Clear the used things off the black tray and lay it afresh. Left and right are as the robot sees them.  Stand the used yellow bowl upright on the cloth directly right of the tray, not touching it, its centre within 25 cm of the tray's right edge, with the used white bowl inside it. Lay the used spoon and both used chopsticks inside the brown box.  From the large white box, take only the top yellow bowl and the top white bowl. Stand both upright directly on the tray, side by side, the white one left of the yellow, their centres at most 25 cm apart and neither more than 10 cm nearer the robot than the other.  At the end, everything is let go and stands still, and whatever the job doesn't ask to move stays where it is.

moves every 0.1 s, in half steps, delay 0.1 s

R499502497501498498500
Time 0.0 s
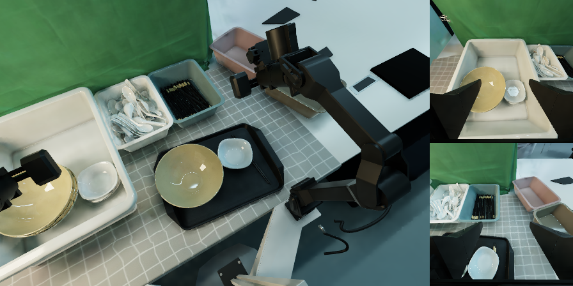C559 R525614377466564569589497546087 L391608300463565566587499549086

R499508490501494494500
R498516483501488489500
R498522474504482484500
R498528467505476478500
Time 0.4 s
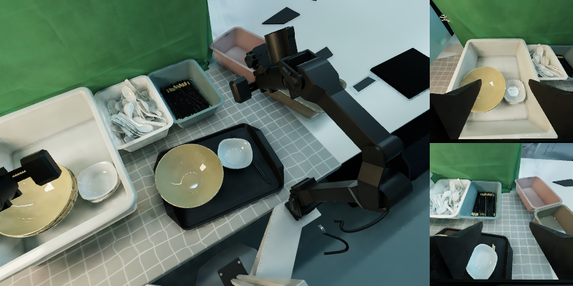C559 R524617375465565567585492552086 L391608300464565566587500549086

R496536459507470474500
R498542455509466471500
R499550449509462468500
R501552445511458465500
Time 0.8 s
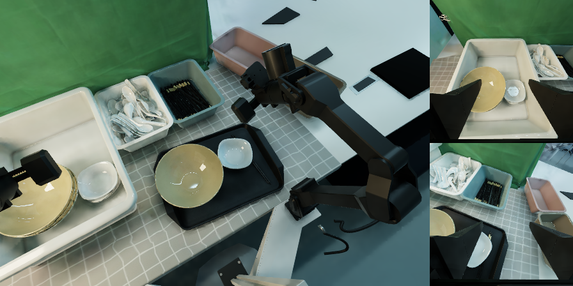C559 R524624366462568562569476568086 L391608300464566566587500549086

R504554443512454463500
R505560441512452463500
R507564442513450464500
R510566441513450464500
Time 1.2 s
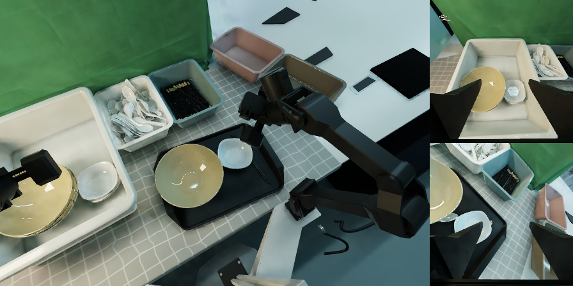C559 R525635355460574555534457583086 L391608300464566566587499549086

R512566442515448465500
R512564445514448467500
R514562450513450468500
R513560452512452470500
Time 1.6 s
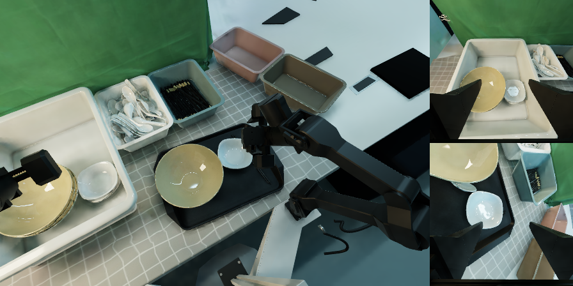C559 R528648344459578547491445583086 L391608300464566566587499549086

R515558456513454473500
R515556460512458475500
R514548467510462478500
R513542473508468482500
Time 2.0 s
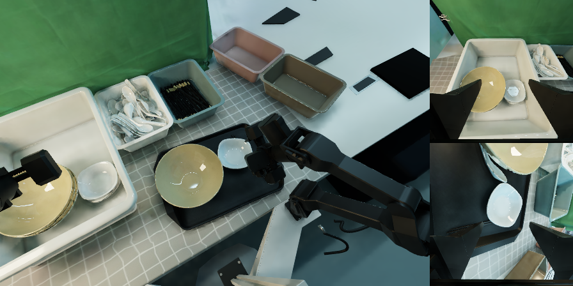C559 R531659335460582540456444570086 L391608300464566566587499549086

R510534478508474486500
R507524483506480490500
R505514491503490495500
R502506497
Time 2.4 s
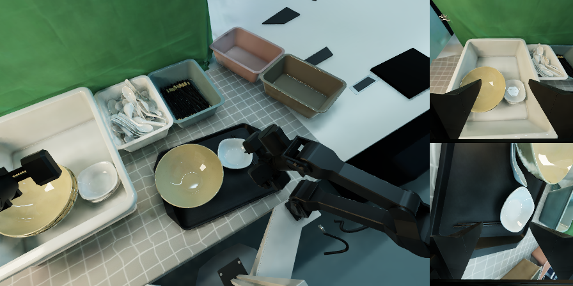C559 R533665332460584537440446559086 L391608300464566566587499549086

hold
hold
hold
hold
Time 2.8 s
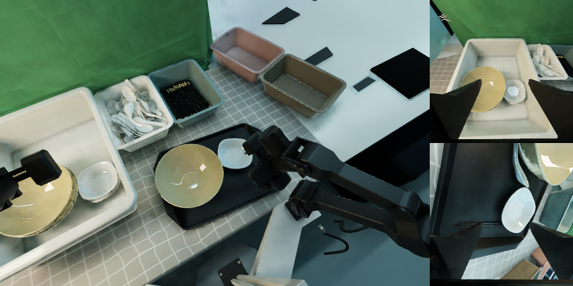C559 R533665331460584537440446559086 L391608300464566566587499549086

R498510503500500500478
R494518506500500500478
R493526508500500500467
R491526509500498500486
R494520506500500500489
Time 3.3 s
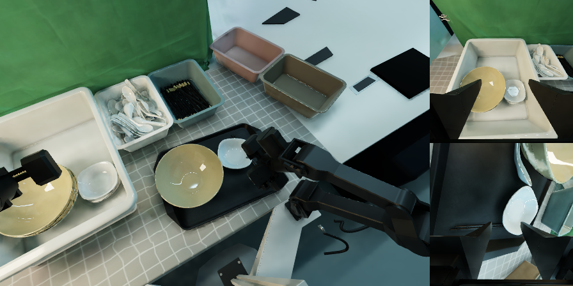C559 R532669333460584537440446559043 L391608300464566566587499549086

R492518507500500500496
R492524510501500498486
R490526510
R494516506
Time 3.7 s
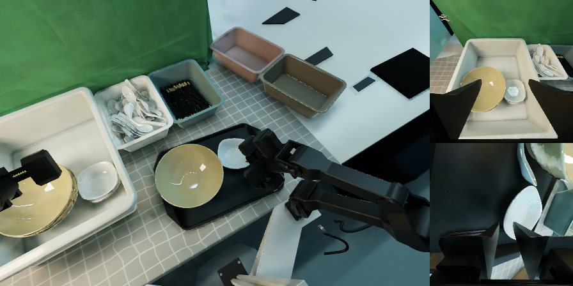C559 R531673334460584537440446559029 L391608300464566566587499549086

R494516506
R491520509
R494514506500500500470
R499506502500500500470
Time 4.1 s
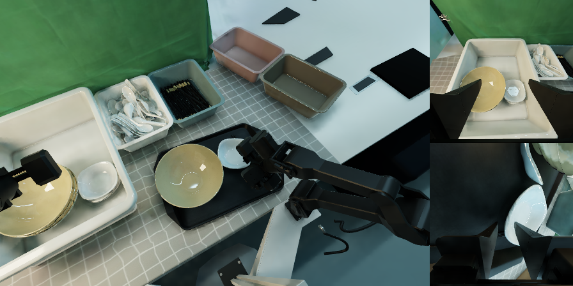C559 R529676335460584537440446559030 L391608300464566566587499549086

R501502498498500499485
R500502500498500499494
R500502500498500499494
R501502498500500500494
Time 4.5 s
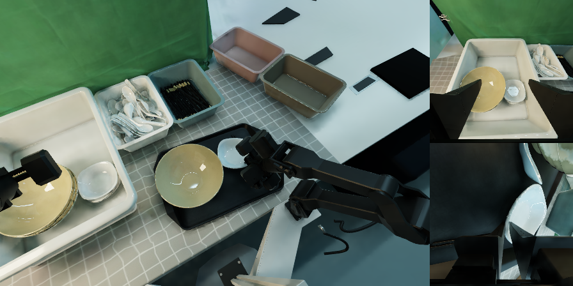C559 R529677336460584538440445559007 L391608300464566566587499549086

R504466500
R509432500
R503400499
R497390494
